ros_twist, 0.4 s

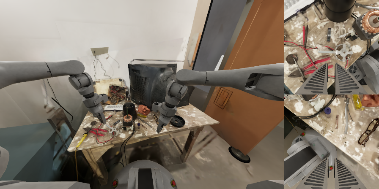R 281 -101 97, 10 12 -99, 76 -64 -1, 17. L 332 310 127, 12 -7 -99, -53 -85 0, 19. Base. Camera -120 26 589, 89 -1 -45, 0 -100 1

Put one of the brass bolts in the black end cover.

right_twist: {linear: {x: 0.000, y: 0.000, z: 0.000}, angular: {x: 0.00, y: 0.00, z: 0.00}}
right_gripper: {position: 0.017}
left_twist: {linear: {x: 0.000, y: 0.000, z: 0.000}, angular: {x: 0.00, y: 0.00, z: 0.00}}
left_gripper: {position: 0.019}
cmd_vel: {linear: {x: 0.041, y: 0.016}, angular: {z: -0.019}}
